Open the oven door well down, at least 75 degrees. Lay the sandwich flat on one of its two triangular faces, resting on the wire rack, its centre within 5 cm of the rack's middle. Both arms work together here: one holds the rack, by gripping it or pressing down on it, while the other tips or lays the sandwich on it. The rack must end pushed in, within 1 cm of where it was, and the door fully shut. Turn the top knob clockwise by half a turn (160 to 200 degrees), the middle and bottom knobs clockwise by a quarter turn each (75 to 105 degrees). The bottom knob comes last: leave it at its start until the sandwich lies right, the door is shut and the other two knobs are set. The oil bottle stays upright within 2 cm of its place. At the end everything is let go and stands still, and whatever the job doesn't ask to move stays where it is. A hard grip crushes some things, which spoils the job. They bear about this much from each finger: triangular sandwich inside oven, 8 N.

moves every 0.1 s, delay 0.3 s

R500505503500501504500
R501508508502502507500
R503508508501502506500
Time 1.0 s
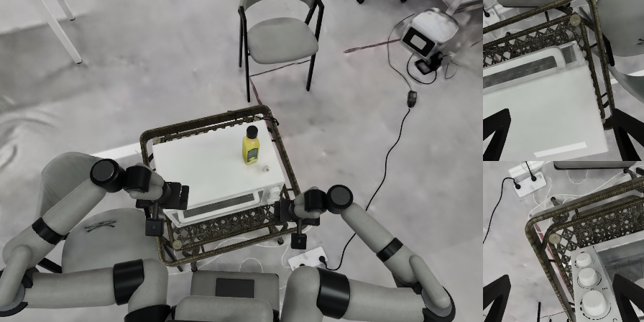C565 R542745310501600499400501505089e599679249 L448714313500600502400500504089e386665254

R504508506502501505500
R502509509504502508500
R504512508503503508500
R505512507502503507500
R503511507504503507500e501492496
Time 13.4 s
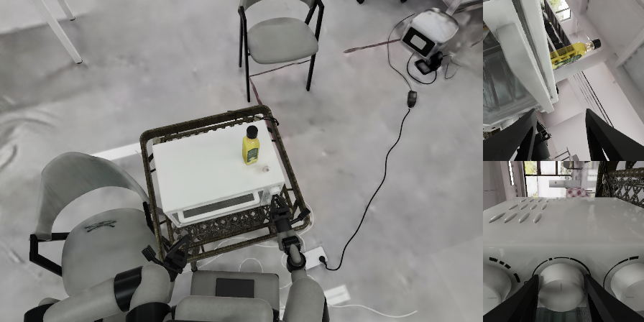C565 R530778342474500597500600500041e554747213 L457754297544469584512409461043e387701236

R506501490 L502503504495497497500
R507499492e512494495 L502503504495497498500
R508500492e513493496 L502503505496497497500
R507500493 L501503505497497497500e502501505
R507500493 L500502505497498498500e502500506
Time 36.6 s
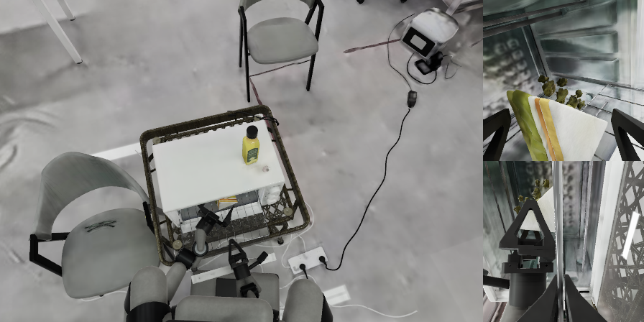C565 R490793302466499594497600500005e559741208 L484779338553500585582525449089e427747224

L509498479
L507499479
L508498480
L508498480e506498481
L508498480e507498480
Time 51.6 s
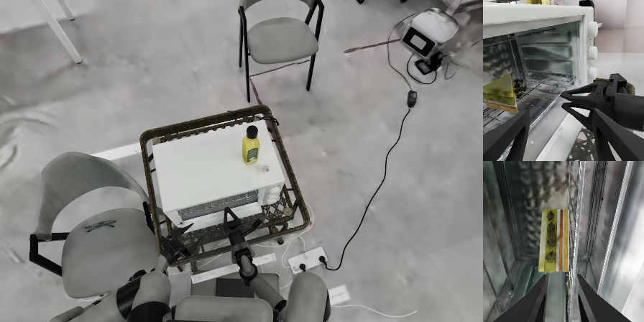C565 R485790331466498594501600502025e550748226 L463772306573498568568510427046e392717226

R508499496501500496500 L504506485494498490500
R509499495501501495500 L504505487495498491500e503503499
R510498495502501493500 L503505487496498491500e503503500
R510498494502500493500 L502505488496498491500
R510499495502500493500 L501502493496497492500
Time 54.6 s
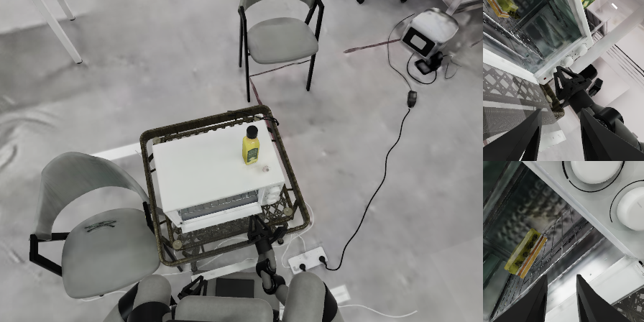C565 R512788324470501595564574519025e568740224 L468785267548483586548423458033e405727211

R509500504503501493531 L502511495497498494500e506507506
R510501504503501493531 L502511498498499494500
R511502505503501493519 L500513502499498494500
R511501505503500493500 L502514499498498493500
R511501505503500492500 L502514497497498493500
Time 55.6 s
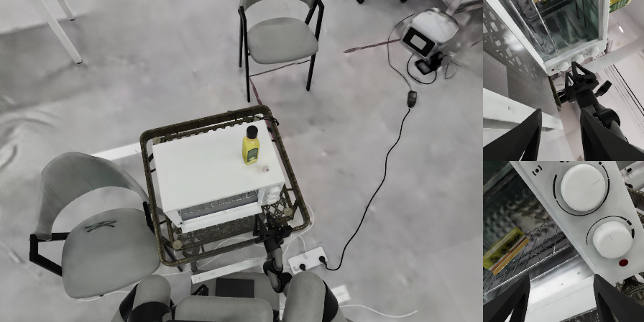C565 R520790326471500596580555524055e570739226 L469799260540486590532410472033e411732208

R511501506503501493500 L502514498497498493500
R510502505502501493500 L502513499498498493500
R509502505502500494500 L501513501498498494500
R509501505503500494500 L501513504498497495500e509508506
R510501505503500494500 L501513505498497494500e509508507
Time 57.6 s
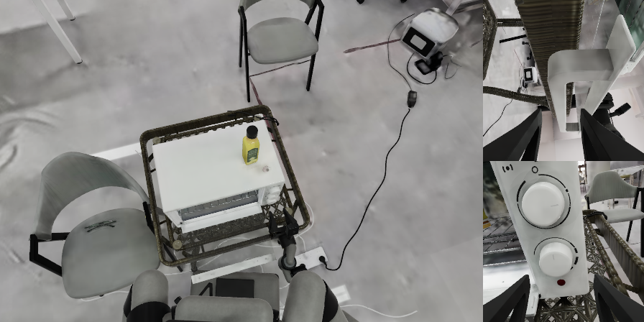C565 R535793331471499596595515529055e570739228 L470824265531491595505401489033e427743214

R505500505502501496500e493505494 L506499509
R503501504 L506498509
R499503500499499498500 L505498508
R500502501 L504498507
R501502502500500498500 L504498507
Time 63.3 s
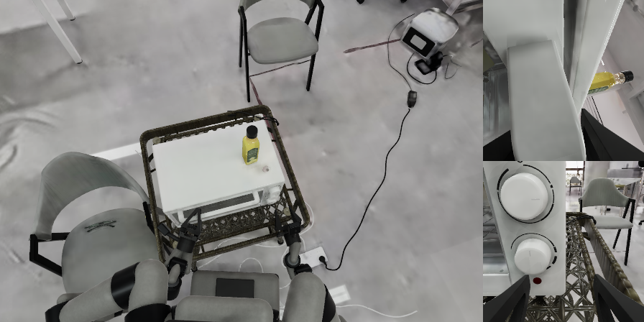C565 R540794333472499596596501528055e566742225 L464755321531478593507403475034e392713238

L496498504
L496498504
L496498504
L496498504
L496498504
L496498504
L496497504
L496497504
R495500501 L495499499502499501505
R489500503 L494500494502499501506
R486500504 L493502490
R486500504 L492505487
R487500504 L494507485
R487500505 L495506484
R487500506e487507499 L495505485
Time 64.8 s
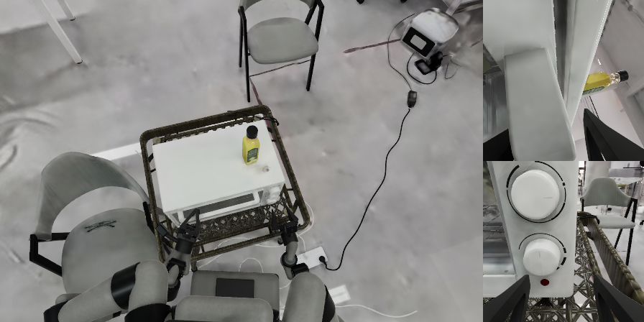C565 R536794334472500596596501528055e564743225 L463754319531476592507404472039e392712238

R488500508e486507500 L495506484
R492498510 L495506484
R493499510 L496506483
R495501510 L496506484
R495498512 L496506484
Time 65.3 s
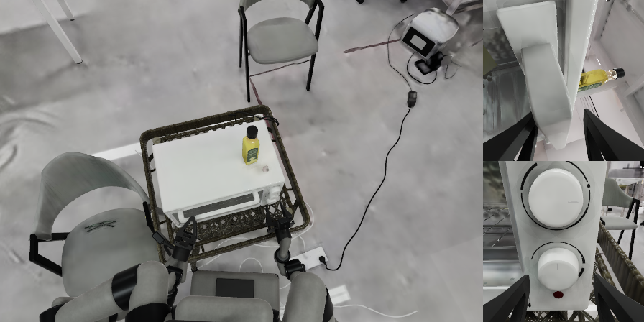C565 R531794338473499596596501527055e560746226 L460756314531475592508404472039e390710236

R496497508501499500473 L495506484
R498498503500499500473 L495506484
R499500500500500500485e496502496 L495506484
R500500500500500500490e496502496 L496505484
R499499501500500500490 L498504489
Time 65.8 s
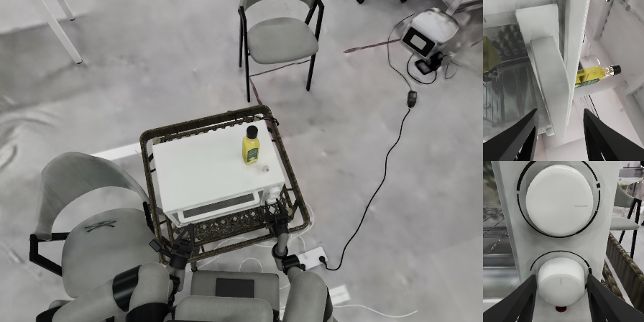C565 R529795342472499596596501528041e557747229 L458758307531475592507404472039e390709235

R499500500493499520490 L499503494
R499500500487499540490 L499501497
R499500499484499549490 L499501497
R499500499483499551490 L499501497
R499500500482499553490 L499502497e500497504
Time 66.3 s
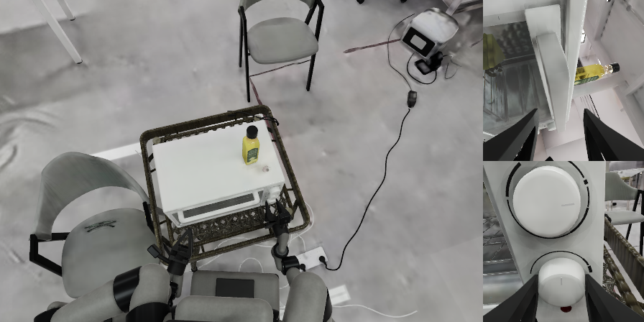C565 R529795342472499596594521527039e557747227 L457759304531476592507404472039e389708234

R499500499482499553490 L499501498e500497505
R498501499483499551490 L499499502
R499500499483499550490 L500497504
R499500499490500529490
R500500500497500508490
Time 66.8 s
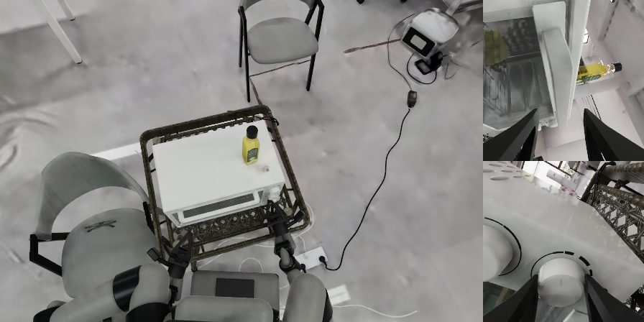C565 R529795342472499596534593511039e559746223 L457760302530477593507404474039e389707235

R502499496500501500518
R503500492500501500518
R504499492501501500514
R506502491
R507500492
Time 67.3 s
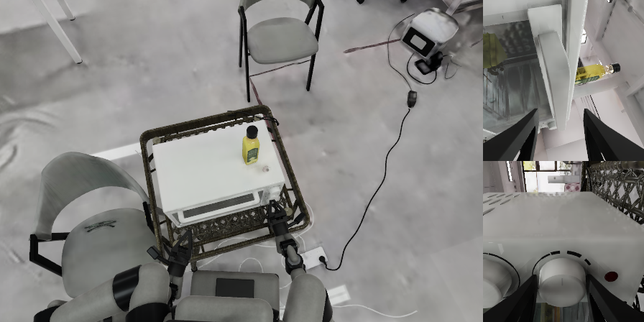C565 R529794341472499596499600501048e559746222 L457759302530477592507404473039e389707235

R506499492
R506499493
R505500493
R505499494
R506499495
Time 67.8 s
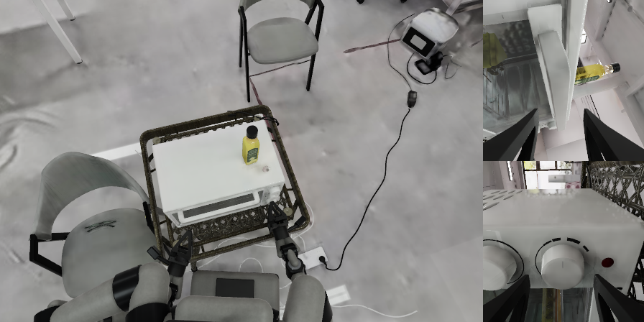C565 R529794337471499596499600500055e560745219 L457759302530477592507404473039e389707235

R506499495
R506499495
R505499495
R505499496
R505498496
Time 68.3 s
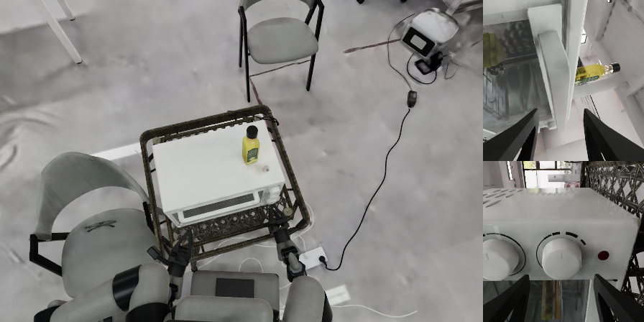C565 R530795335471499596499600501055e560745216 L457759302530477592507404473039e389707235

R506498495
R506499495
R506500495
R505499496
R505498498
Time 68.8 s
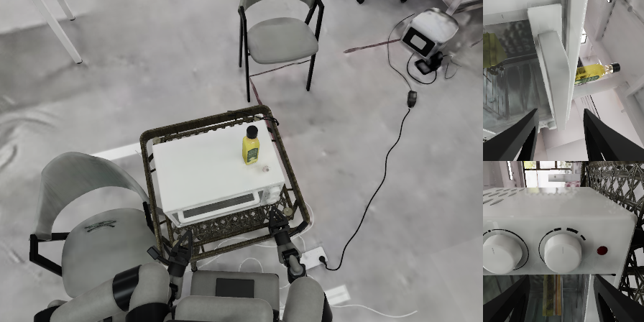C565 R530794333471499596499600501055e561744215 L457759302530476592507404473039e389707235

R504498499
R504498500
R504499500
R504499500
R503499500
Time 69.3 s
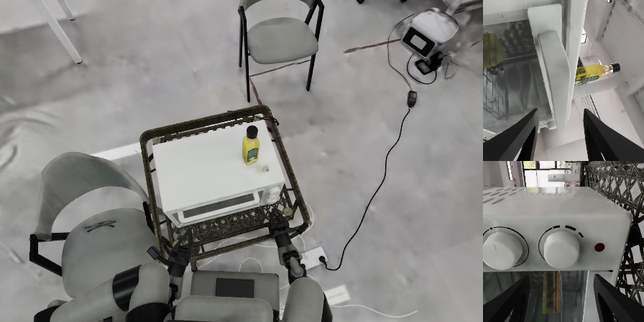C565 R531795331471499596499600500055e561744214 L457759302530476592507404473039e389707235

R502499500
hold
hold
hold
hold
hold
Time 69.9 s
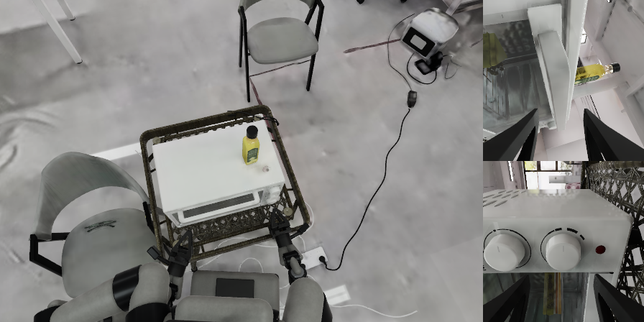C565 R531794331472499596499600501055e561743213 L457759302530476592507404473039e389707235

hold
hold
hold
hold
hold
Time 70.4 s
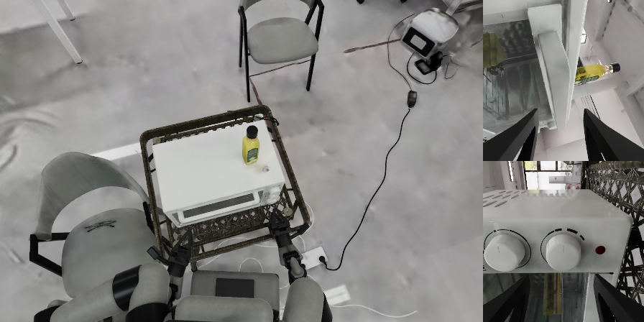C565 R532794331472499596499600501055e561743213 L457759302530476592507404473039e389707235

hold
hold
hold
hold
hold
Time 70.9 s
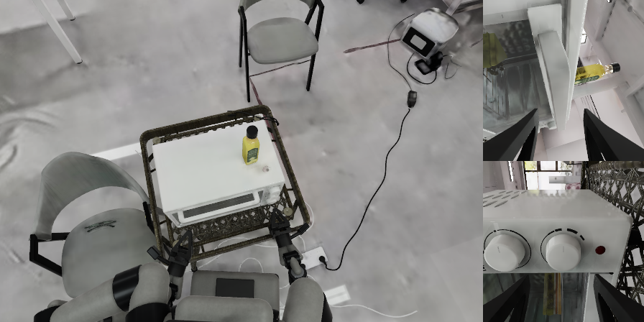C565 R532794331472499596499600501055e561743213 L457759302530476592507404473039e389707235

done
